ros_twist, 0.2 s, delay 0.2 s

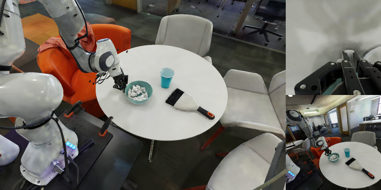R 468 -17 22, 0 -27 -96, 100 -6 2, 13. Camera -67 -420 756, 58 29 -76, 45 -89 0

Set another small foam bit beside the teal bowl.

twist: {linear: {x: -0.006, y: -0.001, z: 0.000}, angular: {x: 0.00, y: 0.00, z: 0.00}}
gripper: {position: 0.000}
